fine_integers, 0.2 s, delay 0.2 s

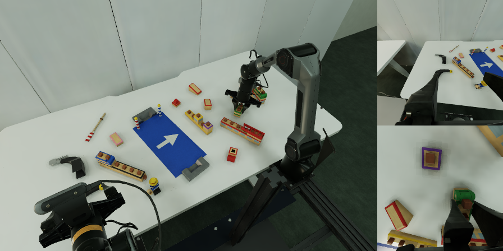R 352 -358 24, 3 0 -100, -85 -53 -2, 31. L 112 329 288, 86 9 -51, 8 -100 -4, 100. Camera -179 207 804, 55 -30 -78, -48 -88 0
35197,-35810,2420,-27355,15184,-364,3111,11244,32879,28806,-26612,-719,-15153,9980

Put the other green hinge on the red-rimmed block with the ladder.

34084,-35316,4486,-28341,13599,25,0,11247,32876,28813,-26613,-721,-15159,9980
